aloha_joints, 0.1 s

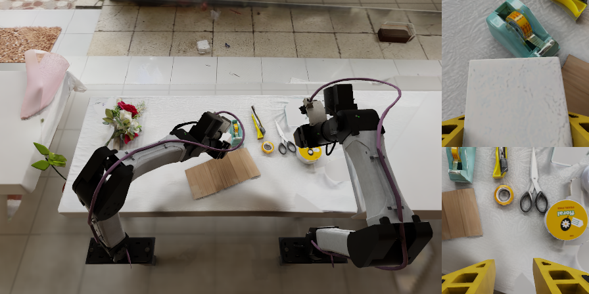R joints 3 77 78 -68 -10 -9, 295 -265 226, 37 19 -91, 26 -96 -9, 29. L joints -43 106 71 -18 -4 -5, 354 0 92, 48 -35 -80, -59 -81 0, 59. Camera -98 -8 911, 47 -1 -88, 0 -100 0
[-0.751, 1.856, 1.245, -0.322, -0.075, -0.092, 0.63, 0.055, 1.345, 1.365, -1.192, -0.171, -0.155, 0.31]

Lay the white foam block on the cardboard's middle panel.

[-0.921, 1.887, 1.273, -0.425, -0.468, -0.648, 0.57, 0.147, 1.437, 1.290, -1.027, -0.262, -0.174, 0.10]
